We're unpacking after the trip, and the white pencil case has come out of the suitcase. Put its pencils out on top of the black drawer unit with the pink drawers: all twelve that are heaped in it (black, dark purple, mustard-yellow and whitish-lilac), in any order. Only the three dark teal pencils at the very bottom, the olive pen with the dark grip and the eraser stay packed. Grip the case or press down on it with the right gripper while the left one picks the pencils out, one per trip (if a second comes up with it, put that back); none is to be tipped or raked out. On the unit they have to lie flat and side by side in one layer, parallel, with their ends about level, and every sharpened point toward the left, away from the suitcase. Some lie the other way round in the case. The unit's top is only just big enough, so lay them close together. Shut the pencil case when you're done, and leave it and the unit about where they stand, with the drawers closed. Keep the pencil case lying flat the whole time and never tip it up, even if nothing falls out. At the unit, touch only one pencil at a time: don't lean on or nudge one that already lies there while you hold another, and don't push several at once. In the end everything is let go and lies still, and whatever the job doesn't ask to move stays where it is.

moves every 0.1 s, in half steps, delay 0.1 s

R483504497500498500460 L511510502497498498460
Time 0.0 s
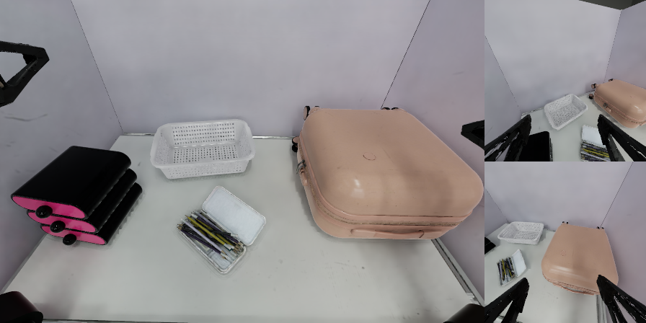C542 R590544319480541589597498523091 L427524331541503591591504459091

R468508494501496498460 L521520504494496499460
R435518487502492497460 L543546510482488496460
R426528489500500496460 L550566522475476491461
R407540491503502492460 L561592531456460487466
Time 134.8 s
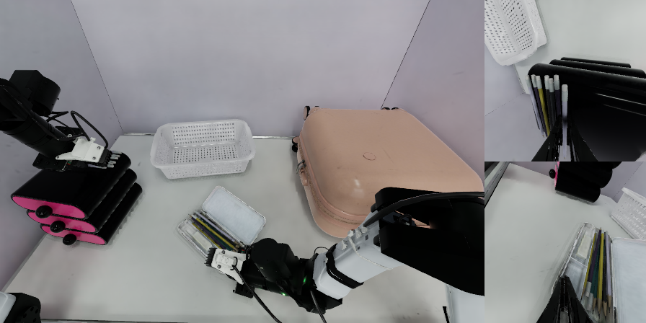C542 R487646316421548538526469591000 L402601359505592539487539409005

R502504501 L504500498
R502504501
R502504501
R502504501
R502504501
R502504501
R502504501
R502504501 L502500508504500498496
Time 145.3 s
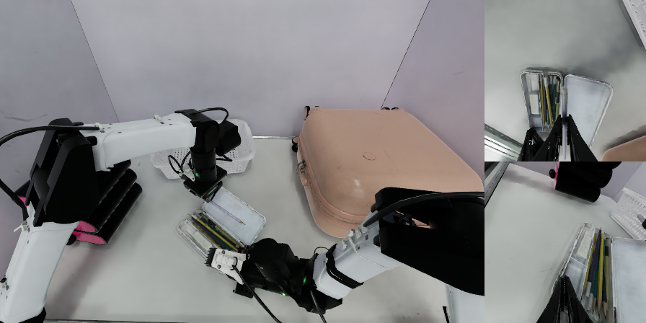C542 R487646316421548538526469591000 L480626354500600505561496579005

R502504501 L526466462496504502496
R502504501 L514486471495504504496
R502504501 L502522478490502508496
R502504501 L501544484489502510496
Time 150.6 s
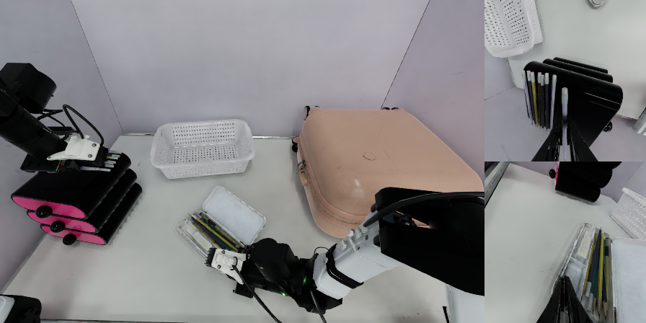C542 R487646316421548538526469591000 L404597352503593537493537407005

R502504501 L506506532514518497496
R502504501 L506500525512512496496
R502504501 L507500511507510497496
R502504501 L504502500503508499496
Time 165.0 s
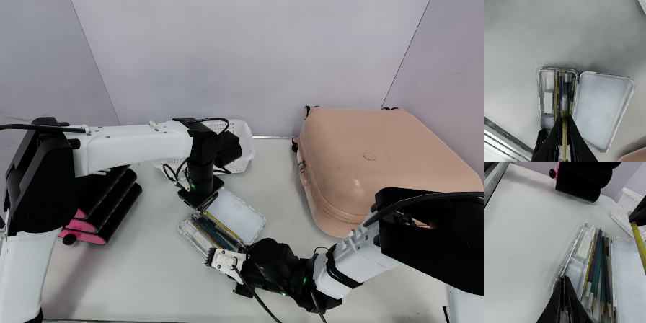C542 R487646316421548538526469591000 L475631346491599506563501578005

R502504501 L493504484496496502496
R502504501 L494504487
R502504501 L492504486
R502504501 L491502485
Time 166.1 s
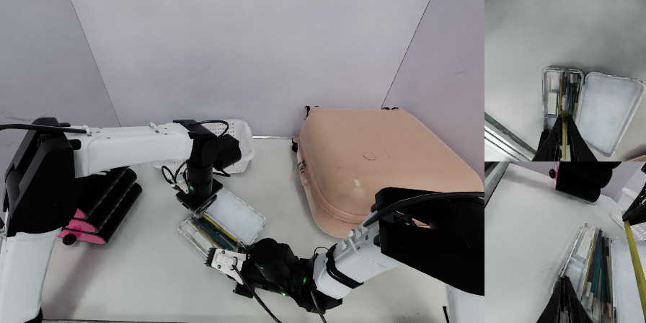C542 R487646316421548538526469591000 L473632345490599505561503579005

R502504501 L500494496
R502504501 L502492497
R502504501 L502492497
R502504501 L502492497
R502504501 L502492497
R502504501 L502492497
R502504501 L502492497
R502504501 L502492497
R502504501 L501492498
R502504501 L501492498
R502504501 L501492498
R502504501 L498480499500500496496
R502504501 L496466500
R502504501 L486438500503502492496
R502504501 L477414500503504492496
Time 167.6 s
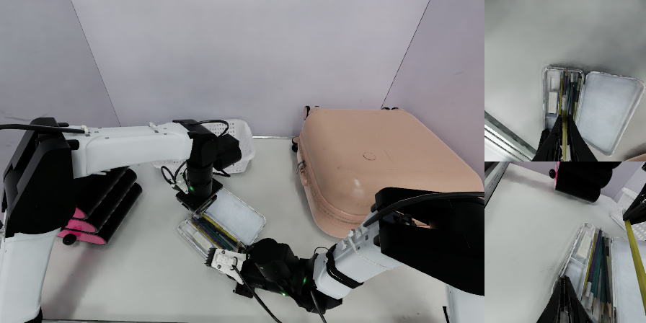C542 R487646316421548538526469591000 L473629344490599505561502579005

R502504501 L467390500507530493496
R502504501 L459374505509558494496
R502504501 L447370509512588496496
R502504501 L439372511513608501496
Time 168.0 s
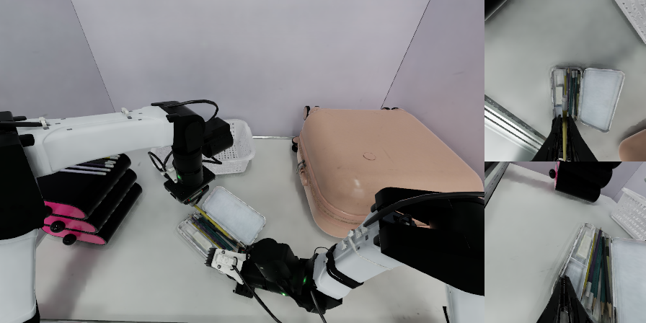C542 R487646316421548538526469591000 L469615343495599510574497567005

R502504501 L429382512518626509496
R502504501 L424388512521636516496
R502504501 L416398513526646523496
R502504501 L407408513527652529496
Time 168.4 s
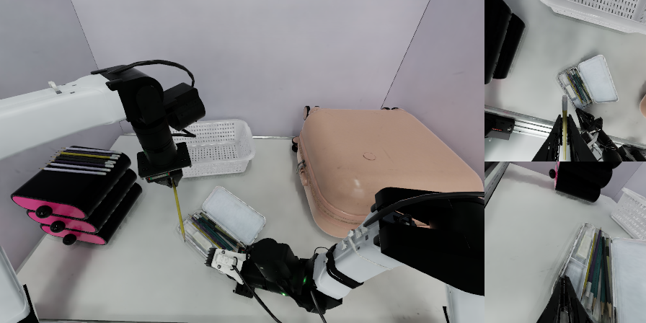C542 R487646316421548538526469591000 L458598342502598519598495517005

R502504501 L394426511529656537496
R502504501 L385444510531660545496
R502504501 L378462511531662552496
R502504501 L374470513531664555496
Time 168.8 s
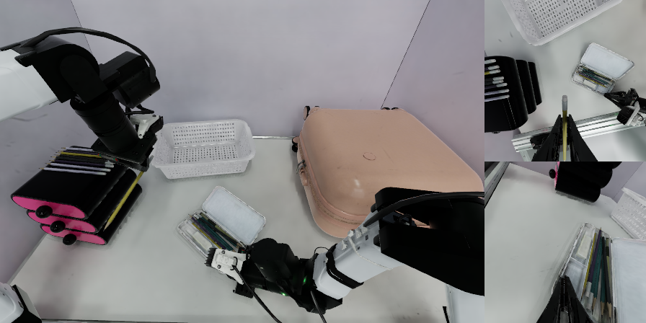C542 R487646316421548538526469591000 L441587341505596528585511449005

R502504501 L368476519535664557496
R502504501 L363480523535664557496
R502504501 L365494531535660557496
R502504501 L366508536533656556496
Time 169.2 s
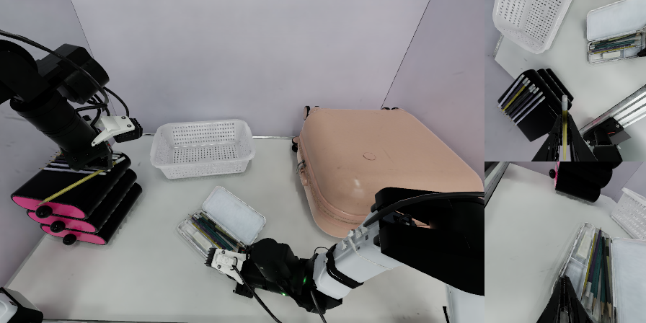C542 R487646316421548538526469591000 L424585341503594534551528418005

R502504501 L388534548529636549496
R502504501 L409554559525614539496
R502504501 L438558565521588527496
R502504501 L466552569517564515496
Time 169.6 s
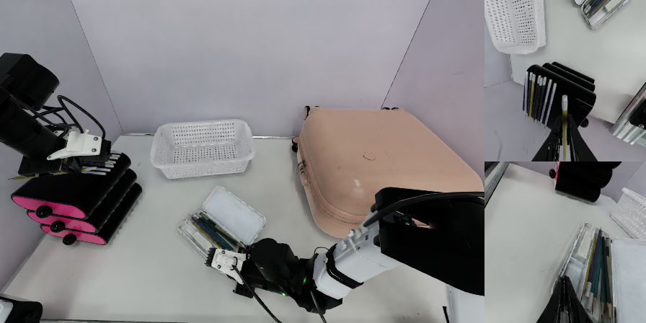C542 R487646316421548538526469591000 L406595343502593536503536407005

R502504501 L498524567517544506496
R502504501 L507516561514530500496
R502504501 L504512547511518497496
R502504501 L503508537509512496496
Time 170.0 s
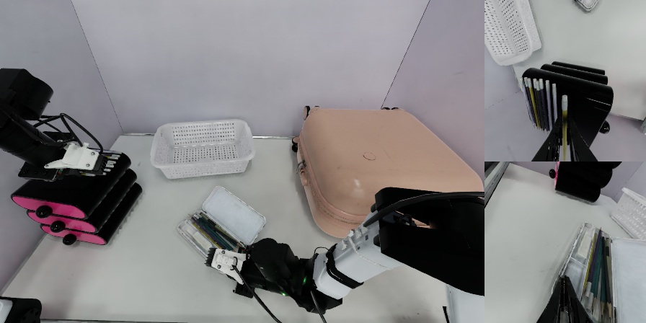C542 R487646316421548538526469591000 L406597347505592539490539409005

R502504501 L501508524503508499496
R502504501 L498510515499506502496
R502504501 L498508515
R502504501 L498508515
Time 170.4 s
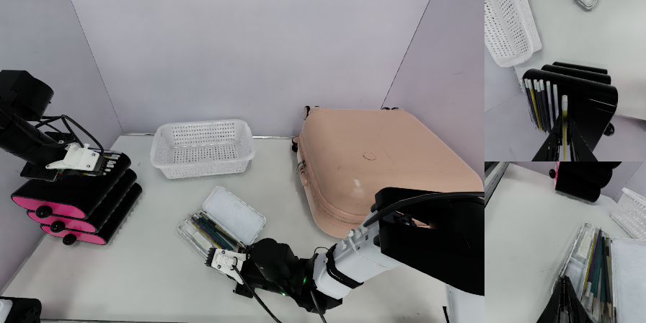C542 R487646316421548538526469591000 L406597347505592539489540409005

R502504501 L498508515
R502504501 L498508515
R502504501 L498508515
R502504501 L499506513
R502504501 L500502512
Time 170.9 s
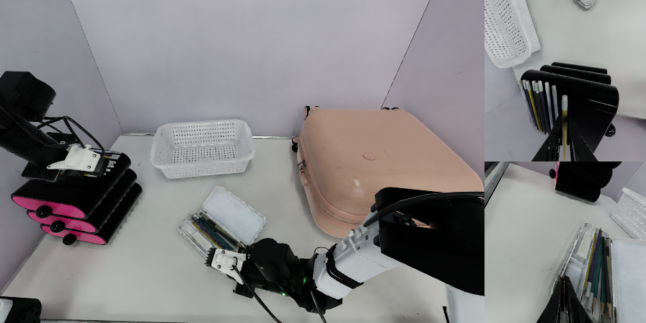C542 R487646316421548538526469591000 L406599348504593537487537408005

R502504501 L501496510
R502504501 L501494510
R502504501 L501494510
R502504501 L501494510
R502504501 L501494510
R502504501 L501494510
R502504501 L501494510
R502504501 L500494507
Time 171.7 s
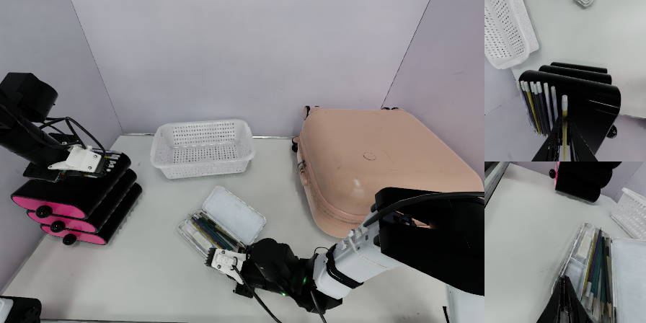C542 R487646316421548538526469591000 L405599348504593537486538408005

R502504501 L501496506
R502504501 L502496504
R502504501 L503496502
R502504501 L503496502
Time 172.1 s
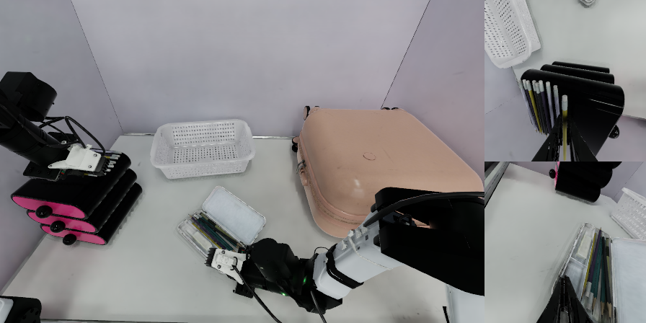C542 R487646316421548538526469591000 L405599349505592538487538409005

R502504501 L503496502
R502504501 L503496502
R502504501 L503496502
R502504501 L503496502
R502504501 L503496502
R502504501 L502496501
R502504501 L502496501
R502504501 L502496501
R502504501 L502496501
R502504501 L501500510504500498496
R502504501 L500504519508500495496
R502504501 L499508521508500495496
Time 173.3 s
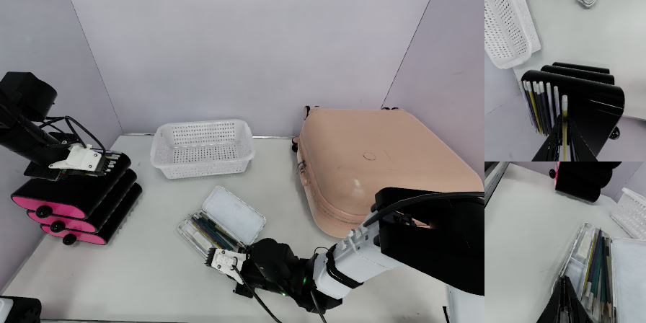C542 R487646316421548538526469591000 L405598350506591540487541410005

R502504501 L497514517505500496496
R502504501 L499518506
R502504501 L500520500
R502504501 L497520489494502501496
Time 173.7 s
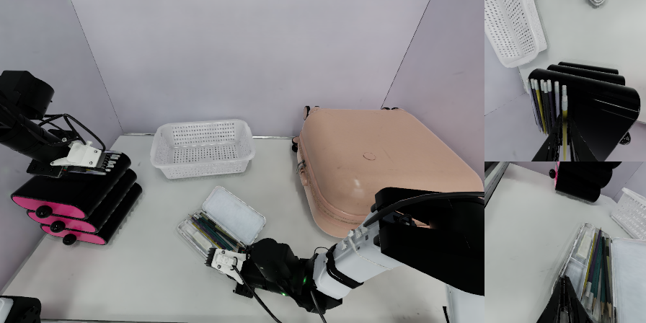C542 R487646316421548538526469591000 L405599352507590543488543411005

R502504501 L496520481490500505496
R502504501 L496520481490500505496
R502504501 L495520482491500504496
R502504501 L495520482491500504496
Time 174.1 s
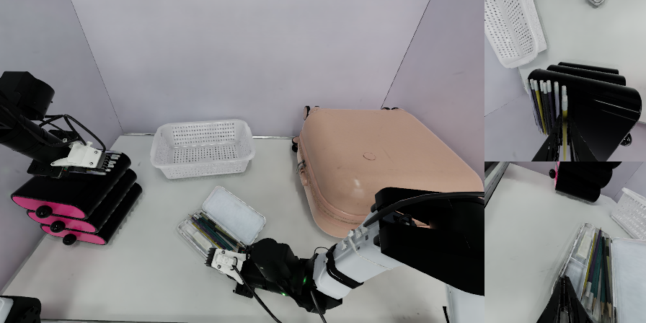C542 R487646316421548538526469591000 L405599352507590542487543411005

R502504501 L495520482491500504496
R502504501 L495520482491498504496
R502504501 L495520482491498504496
R502504501 L496516483491498504496
R502504501 L495514485492498505496
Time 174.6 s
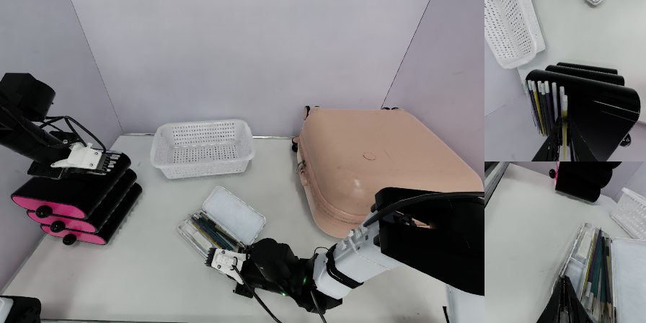C542 R487646316421548538526469591000 L405600352507591542487542410005

R502504501 L495512485492498505496
R502504501 L497512486493498503496
R502504501 L497512486493498503496
R502504501 L496512488493498503496
R502504501 L497512486493498503496
R502504501 L497512486493498503496
R502504501 L497512486493498503496
R502504501 L497512486493498503496
R502504501 L497512486493498503496
R502504501 L497512489493500503496
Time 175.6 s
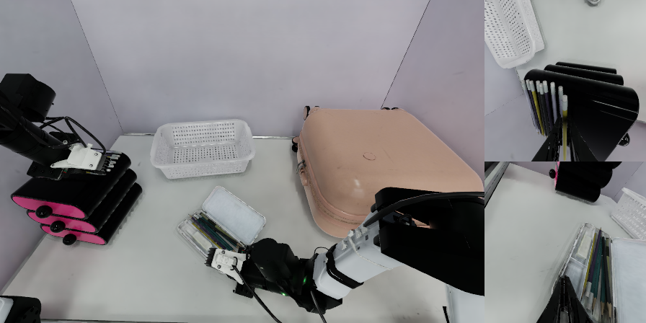C542 R487646316421548538526469591000 L405600351506591540487541410005

R502504501 L498506492
R502504501 L500502496
R502504501
R502504501
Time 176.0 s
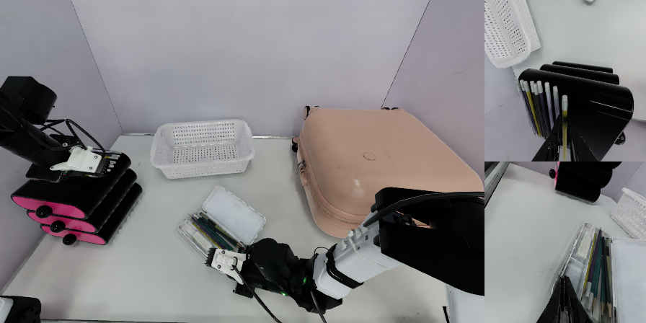C542 R487646316421548538526469591000 L404601350505592539487539409005

R502504501
R502504501 L502502508504500498496
R502504501 L504504517508500495496
R502504501 L503508518508500495496
R502504501 L502506520508500495496
R502504501 L502502520508500495496
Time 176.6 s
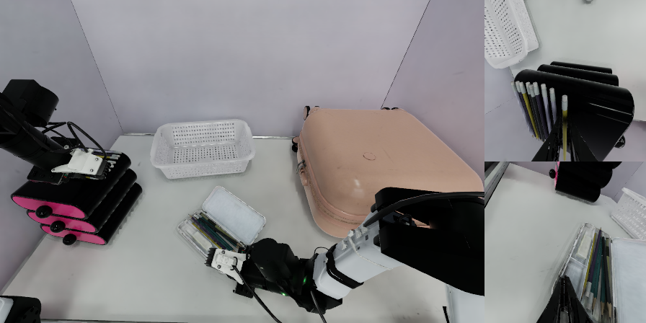C542 R487646316421548538526469591000 L404603350505592538487538409005

R502504501 L502500520508500495496
R502504501 L501500517508500495496
R502504501 L501498517506500494496
R502504501 L497500508504500498514
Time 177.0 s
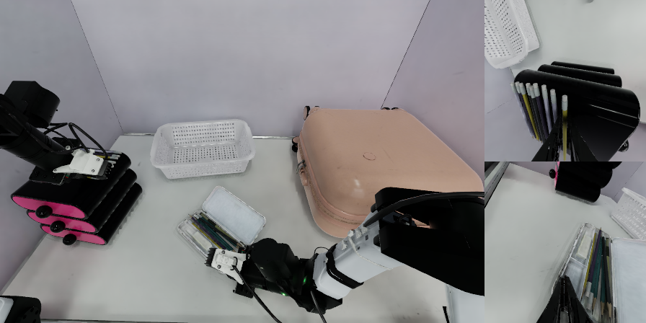C542 R487646316421548538526469591000 L404604351505592539487539409005

R502504501 L496502502500500500509
R502504501 L497500501500500500508
R502504501 L497504498
R502504501 L497502498
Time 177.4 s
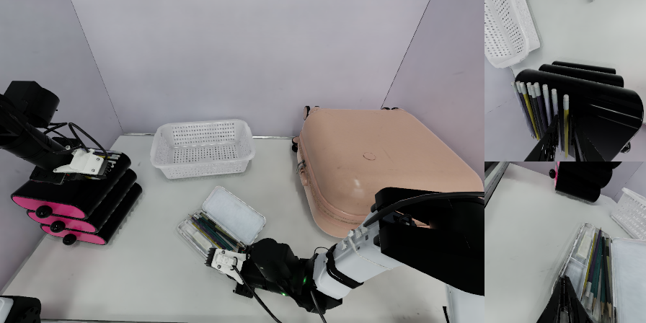C542 R487646316421548538526469591000 L404603351505592539487540409014

R502504501 L497502498
R502504501 L497496493
R502504501 L496488491
R502504501 L496470481
R502504501 L495450471502500501500
R502504501 L513424464500488496500
R502504501 L532398464504474490500
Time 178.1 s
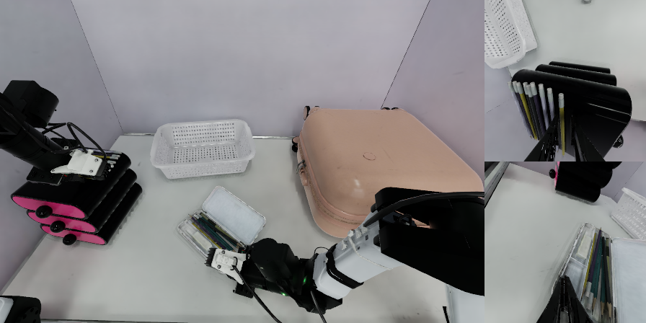C542 R487646316421548538526469591000 L404601348505593536487537408014

R502504501 L570402471499446478500
R502504501 L601420474492422467500
R502504501 L615456478483396459500
R502504501 L619480487477376455500
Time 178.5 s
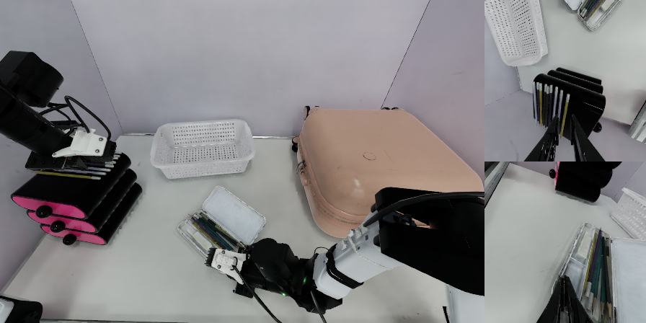C542 R487646316421548538526469591000 L421588345507593536517534408014

R502504501 L616498495475358454500
R502504501 L620500500475346454500
R502504501 L627504504478334453500
R502504501 L638510506475324454500
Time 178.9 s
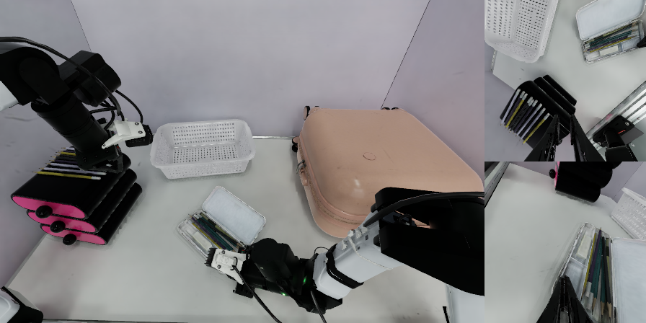C542 R487646316421548538526469591000 L438590344504596526566517427014

R502504501 L642524507474314455500
R502504501 L649534506472308459500
R502504501 L651550505471304463500
R502504501 L652564503471300468500
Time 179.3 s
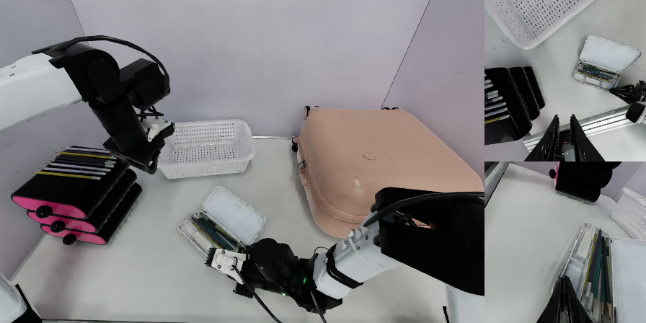C542 R487646316421548538526469591000 L455595346502598518598502480014

R502504501 L644586500472304473500
R502504501 L633604499472308477500
R502504501 L614624496475320484500
R502504501 L596636497477334488500
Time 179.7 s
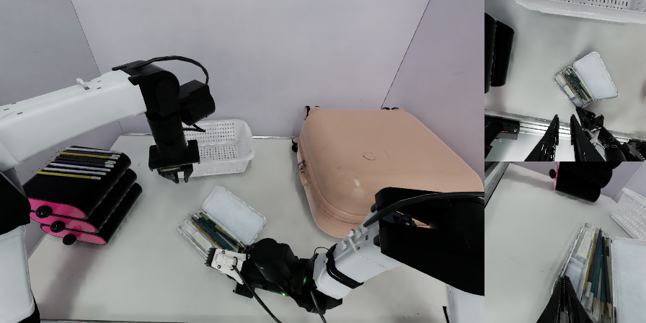C542 R487646316421548538526469591000 L468607345498600507592499538014

R502504501 L575640500486374491500
R502504501 L560638507495416492500
R502504501 L539622506500452493500
R502504501 L533604511503474492500
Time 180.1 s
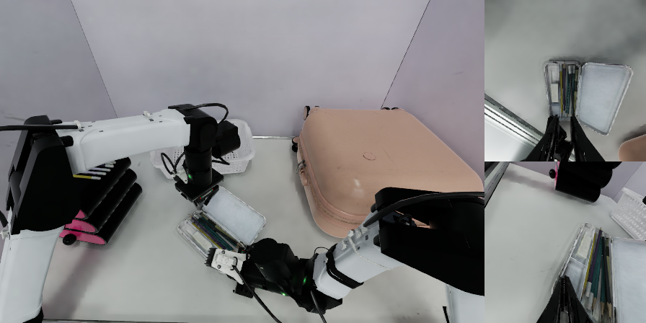C542 R487646316421548538526469591000 L476631344494600498563505578014

R502504501 L529586514505486492500
R502504501 L523574512504492493500
R502504501 L518556509503494495500
R502504501 L516540505503496495500
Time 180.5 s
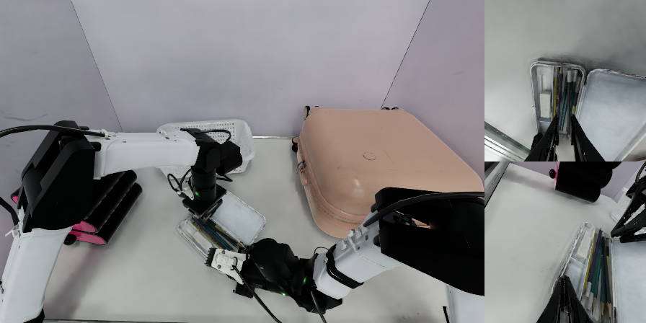C542 R487646316421548538526469591000 L477642345496600498560504580014

R502504501 L514522504502496497500
R502504501 L509512501
R502504501 L509506501
R502504501 L508506498
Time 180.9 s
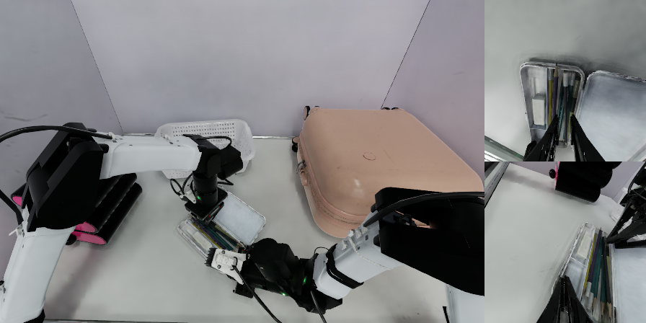C542 R487646316421548538526469591000 L478644346497600499560503580014

R502504501 L507504497
R502504501 L507504497
R502504501 L507504497
R502504501 L507504497
R502504501 L507504497
R502504501 L507504497
R502504501 L507504497
R502504501 L504502498
R502504501
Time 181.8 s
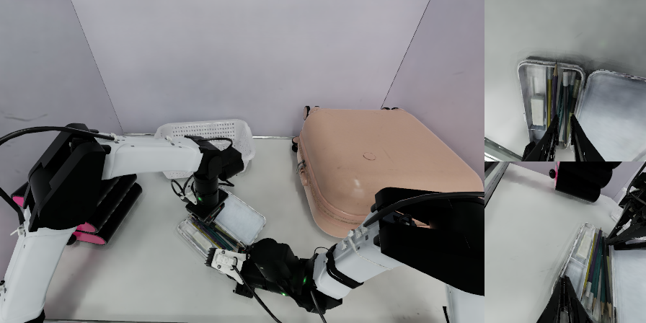C542 R487646316421548538526469591000 L479645345496600499559503581014

R502504501 L502496501
R502504501 L502496501
R502504501 L502496501
R502504501 L501496503
R502504501 L501496503
R502504501 L501496503
R502504501 L501496503
R502504501 L501496503
R502504501 L503506502
R502504501 L503516502503502499500
R502504501 L503522502
R502504501 L500526500
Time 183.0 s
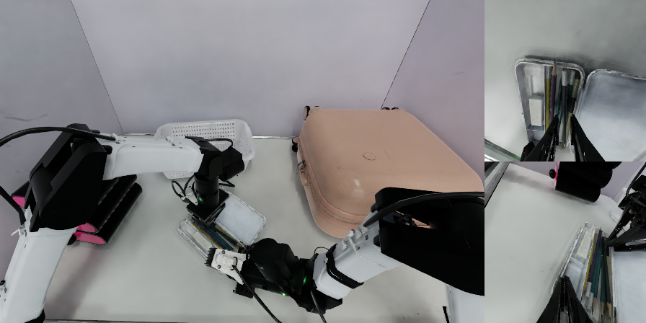C542 R487646316421548538526469591000 L479645346498600500559502581014

R502504501 L497524498
R502504501 L496518500
R502504501 L496510500
R502504501 L496506500
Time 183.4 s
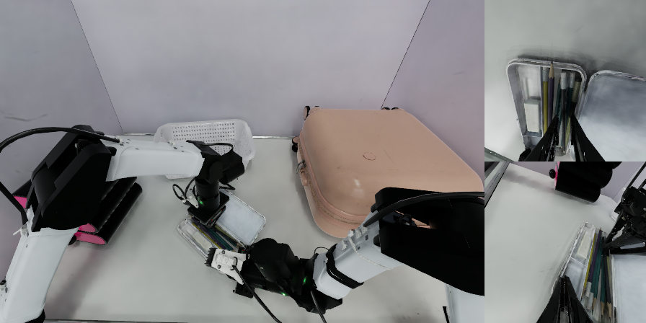C542 R487646316421548538526469591000 L480648346498600500559501581014

R502504501 L494506499
R502504501 L494506499
R502504501 L494506499
R502504501 L492506497
R502504501 L494506499
R502504501 L494506499
R502504501 L494506499
R502504501 L494506499
R502504501 L495506497
R502504501 L495506497
R502504501 L494506499
R502504501 L494506499
R502504501 L494506499
R502504501 L493496496
R502504501 L493486496
R502504501 L493486493
R502504501 L489486491
R502504501 L493486493
R502504501 L492488495
R502504501 L495490497
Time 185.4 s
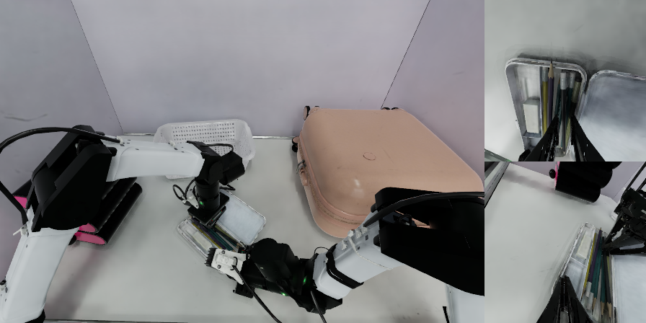C542 R487646316421548538526469591000 L479648345498600500559501581014

R502504501 L495496497
R502504501 L495500497
R502504501 L493504496
R502504501 L494502499
R502504501 L496498500
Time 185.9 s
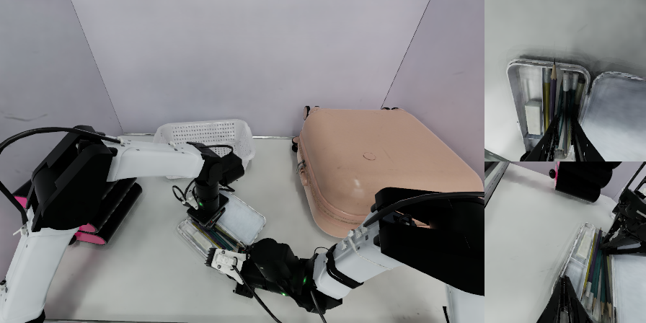C542 R487646316421548538526469591000 L479649345497600499559502581014

R502504501 L497496501
R502504501 L497496501
R502504501 L497496501
R502504501 L497496501
R502504501 L497496501
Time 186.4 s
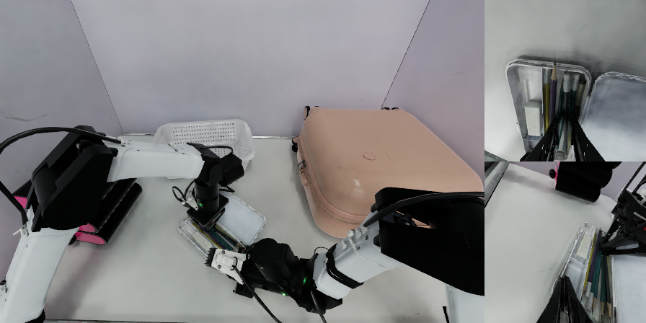C542 R487646316421548538526469591000 L479649345497600499559503581014

R502504501 L497494501
R502504501 L499494502
R502504501 L497494501
R502504501 L499494502
R502504501 L499494502
R502504501 L497494501
R502504501 L499494502
R502504501 L499494502
R502504501 L499494502500500500486
R502504501 L499494502500500500486
R502504501 L497494501500500500494
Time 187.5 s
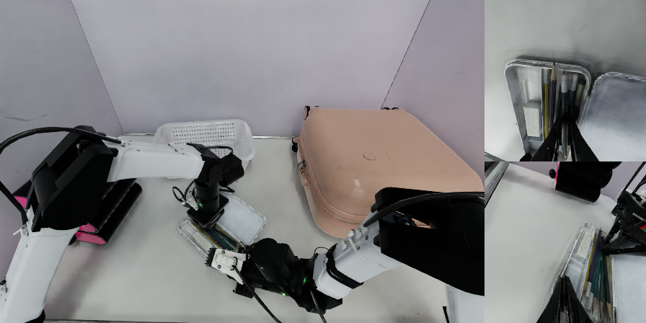C542 R487646316421548538526469591000 L479649345497600500559502581005

R502504501 L496494500
R502504501 L496494500
R502504501 L497494498
R502504501 L497494498
R502504501 L497494498
R502504501 L501466503503500499496
R502504501 L505440508505500496496
R502504501 L506418506505500496496
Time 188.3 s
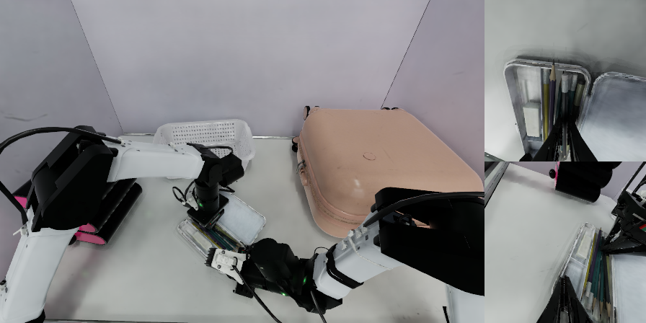C542 R487646316421548538526469591000 L479649345497600499559502581005

R502504501 L507400507506500494496
R502504501 L507382507507500493496
R502504501 L501378503506500494496
R502504501 L497392498
